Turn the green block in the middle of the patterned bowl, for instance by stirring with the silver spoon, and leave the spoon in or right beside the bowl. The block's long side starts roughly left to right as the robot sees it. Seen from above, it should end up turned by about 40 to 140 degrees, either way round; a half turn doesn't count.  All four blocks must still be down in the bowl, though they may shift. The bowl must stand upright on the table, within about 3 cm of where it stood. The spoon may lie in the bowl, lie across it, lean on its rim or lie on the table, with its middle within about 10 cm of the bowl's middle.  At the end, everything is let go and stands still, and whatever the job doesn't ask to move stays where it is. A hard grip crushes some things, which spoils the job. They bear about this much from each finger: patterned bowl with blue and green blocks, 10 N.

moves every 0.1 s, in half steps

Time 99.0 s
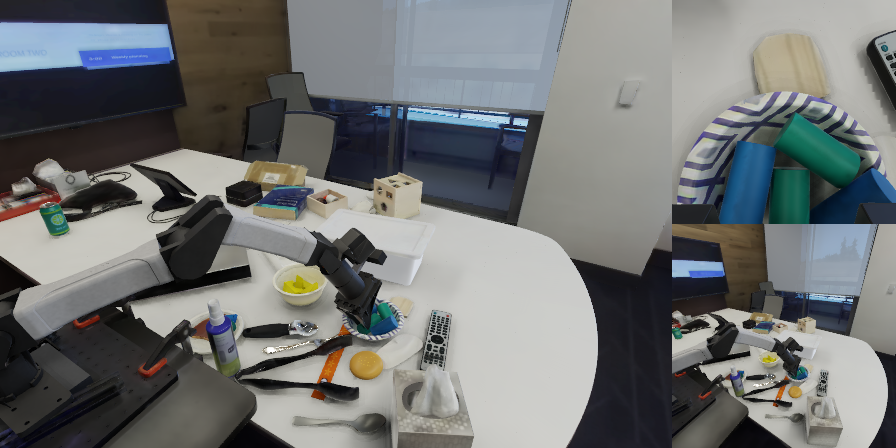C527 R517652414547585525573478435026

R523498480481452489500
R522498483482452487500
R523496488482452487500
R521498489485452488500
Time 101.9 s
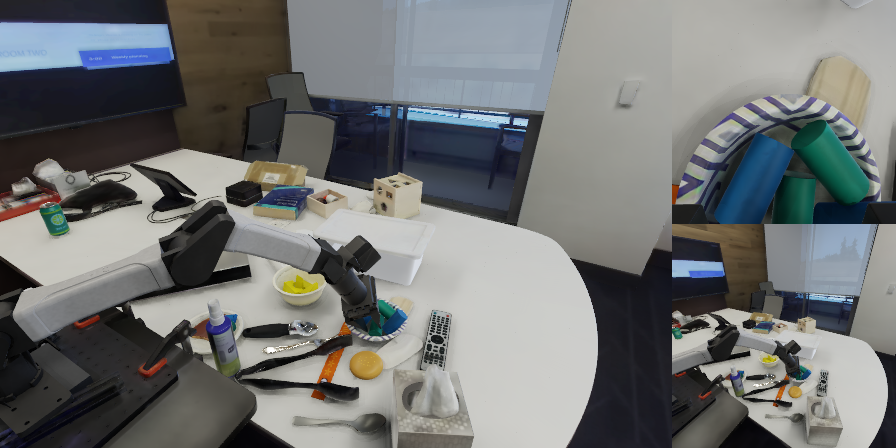C527 R522653412541584535591460490033

R513462501500502493500
R517448504502502492500
R522436505502502489500
R525420505503502486500
R529402508505502485500
R518384498503502486500
R506366491502502489500
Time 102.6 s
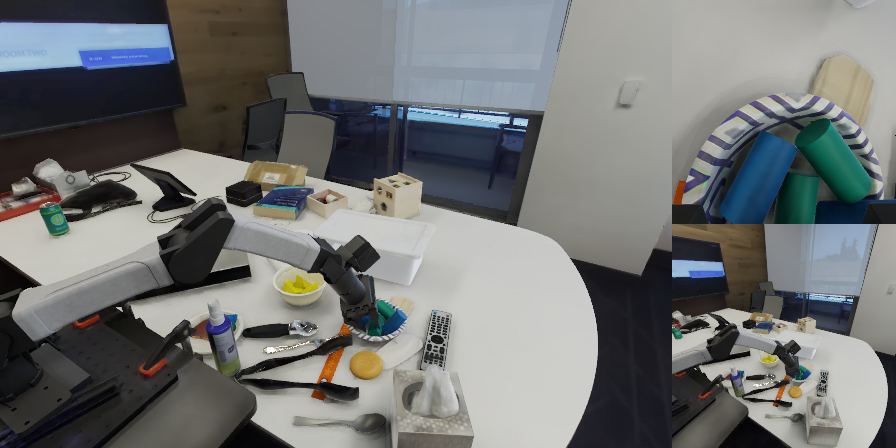C527 R520651412540585535592461491033

R496350483501502490500
R493344478499502491500
R492356477499502491500
R498374478501502490500
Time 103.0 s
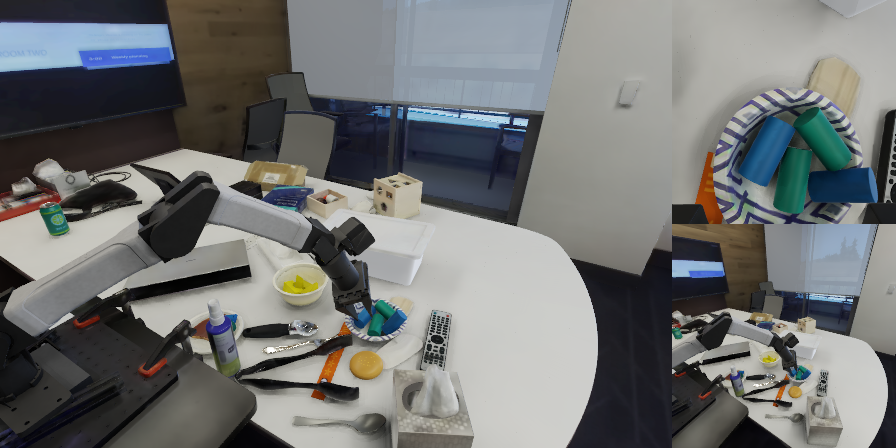C527 R516639409537586534593463491033

R504400483501502490500
R509420487501502490500
R512430492501502490500
R513430494500502488500
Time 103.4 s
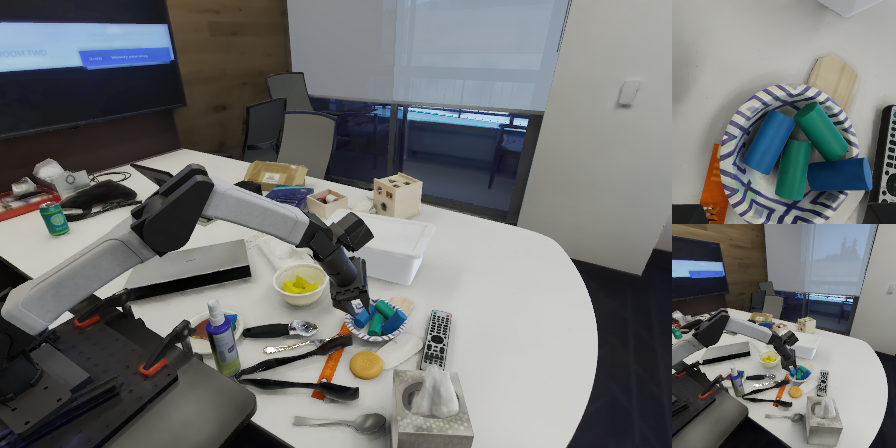C527 R515637408536587534593464491033

R517426496501502487500
R516426495501502487500
R518428495501502487500
R519436497501502487500
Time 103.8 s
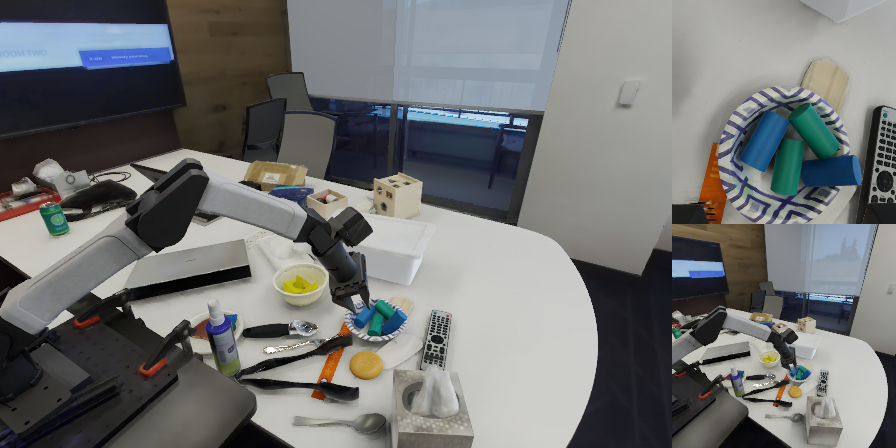C527 R515632408538586535592463490033

R515454497501502490500
R508480497
R500502496
R498512497
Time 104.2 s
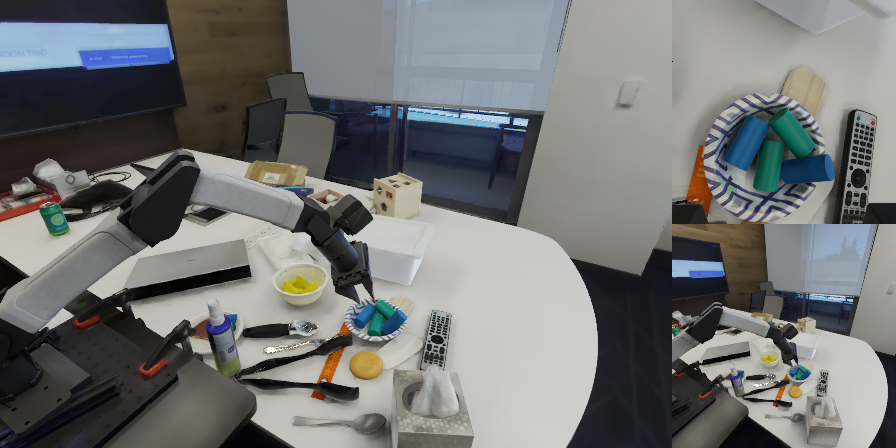C527 R517627408542584535591459490033

R498512497
R500508500
R500508500
R500508500
R498508501
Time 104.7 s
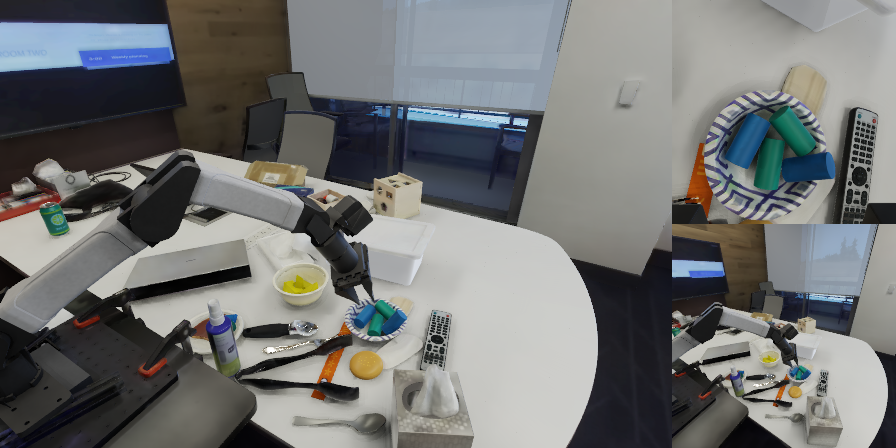C527 R517627407542584535591459490033

R498508501
R498508501
R497508499
R498508501
R497508499
R498508501
R498508501
R497508499
R497508495501504502500
R494508490502508503500
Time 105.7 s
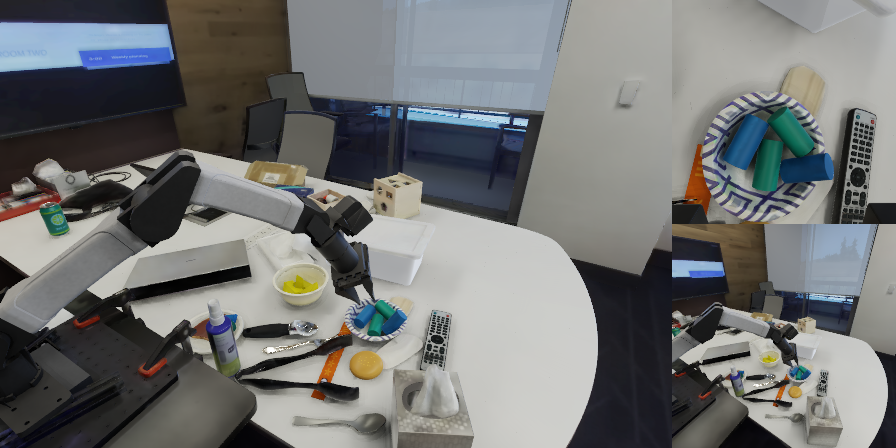C527 R517628407542584535591459490033

R484510475505520504500
R481504462510532505500
R477492449513544506500
R484462446519552500500
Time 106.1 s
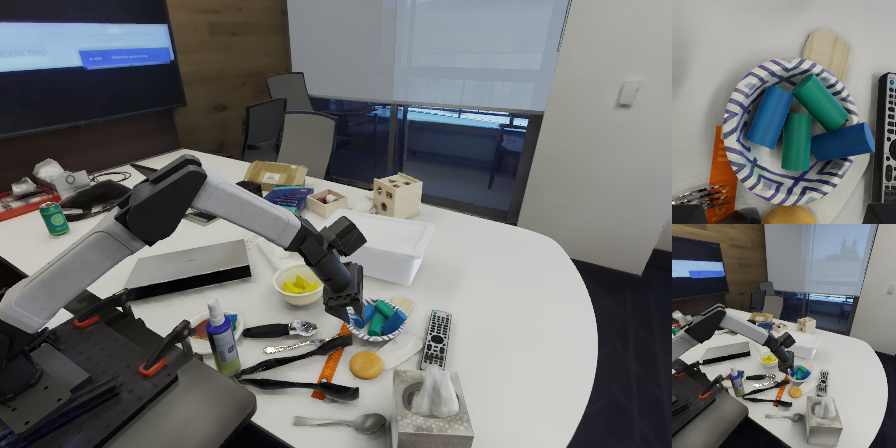C527 R511638401541586530591465477033

R493438448523556495500
R494436449523558495500
R489446450522558498500
R483460447522558500500
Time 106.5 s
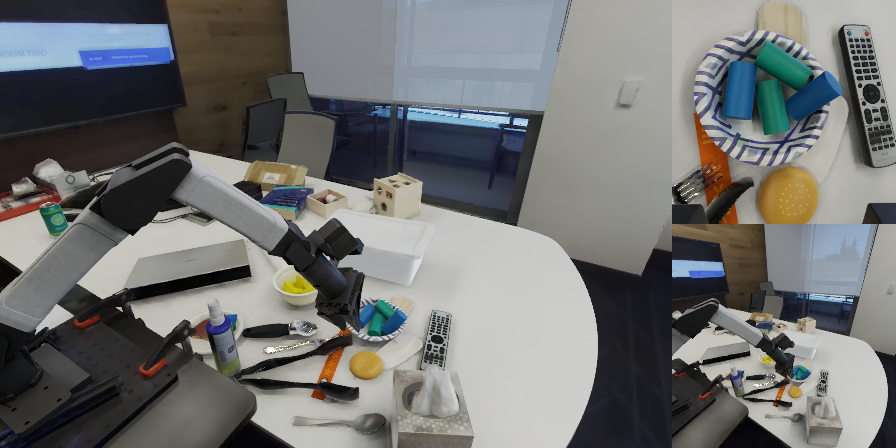C527 R508635392549584525581468451033

R480468446523558502500
R482466445523558499500
R483462447523558499500
R484460449522558498500
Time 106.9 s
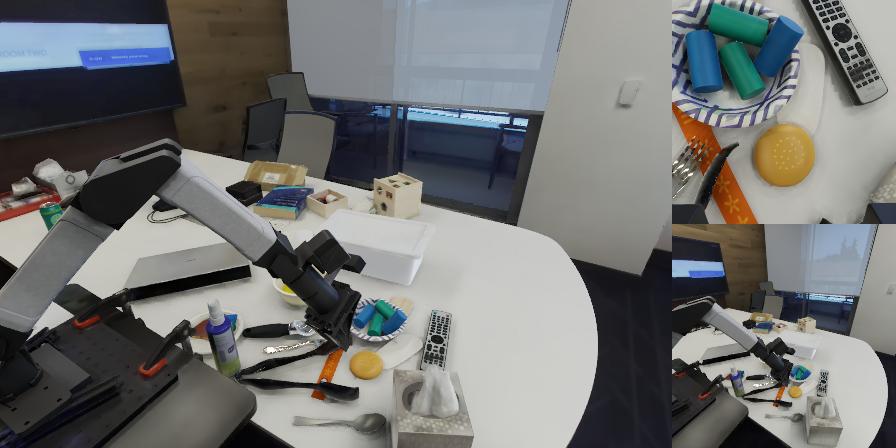C527 R502636382551584517565475428033

R488460451524558497500
R486464449524558497500
R485466448522560498496
R485468448522560498500
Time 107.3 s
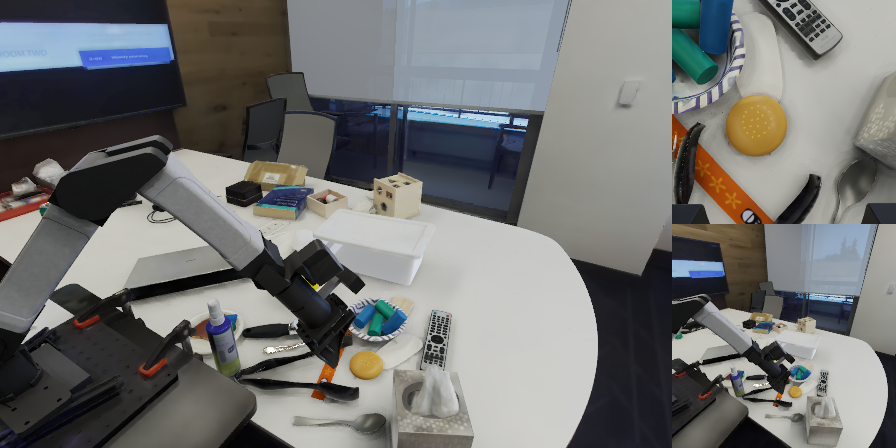C527 R497637373553584509543483411029

R488470451521558496500
R488474451521558496500
R488490451521554496500
R489502457520550494500
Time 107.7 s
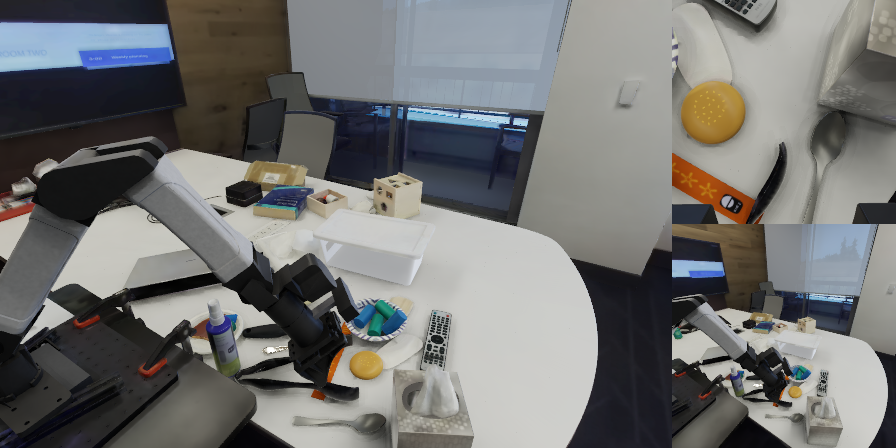C527 R493639364553585501518490402027

R494502468516538495500
R497504481512528497500
R501506487509522496500
R499514487508520497500
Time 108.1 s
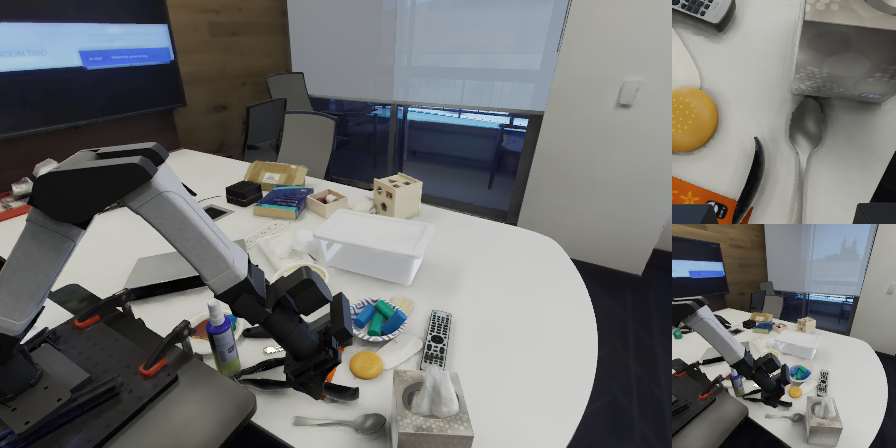C527 R493641360555584498504495400027

R493520485507518500500
R490526485506514501500
R488528489505512504500
R486528490503512505500
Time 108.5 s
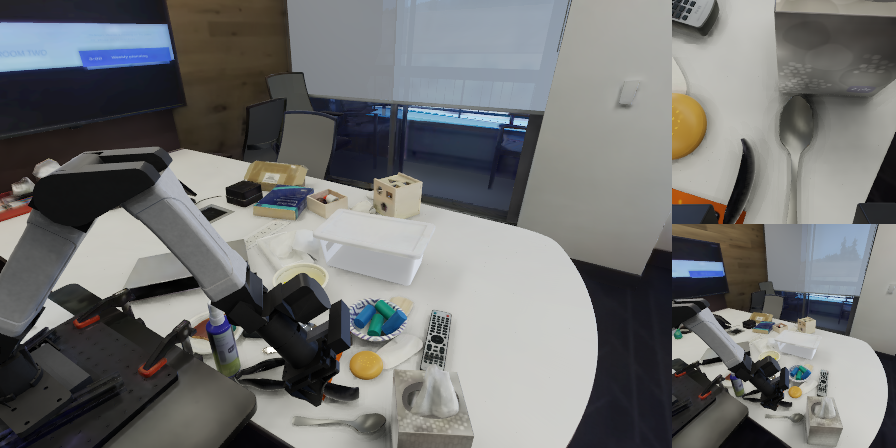C527 R492643359555583497498497400027

R489526490505510504500
R491524489504510502500
R491524489504510502500
R488520493502508503500
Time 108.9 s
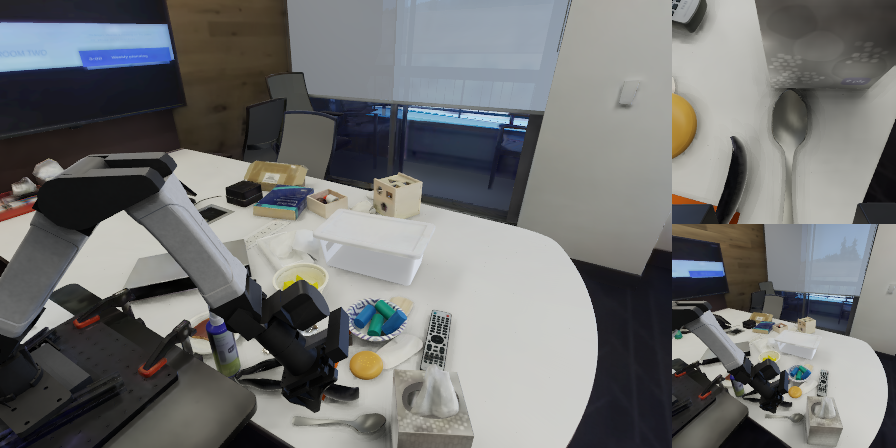C527 R492645357555583496495498400027

R491516497502506503500
R493510497502506503500
R493510497
R495510496
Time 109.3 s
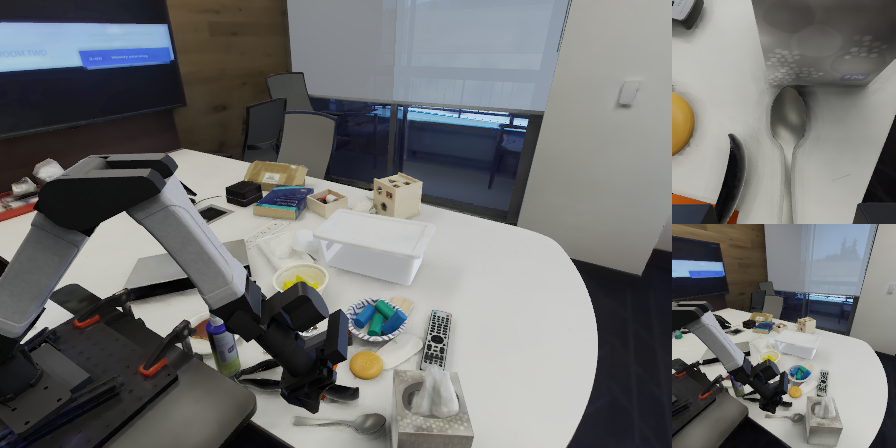C527 R491646357555583496495499400027

R495510496
R496508498
R497504499
hold
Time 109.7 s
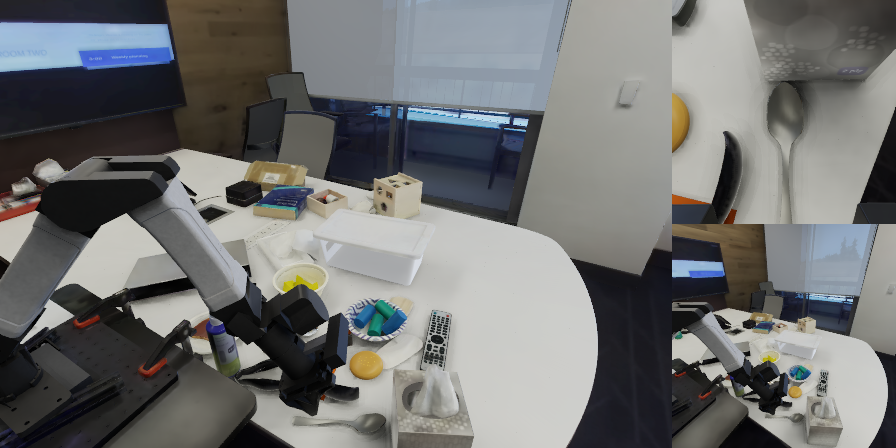C527 R491647357554584496493499400027

hold
hold
R506510498
R513522499
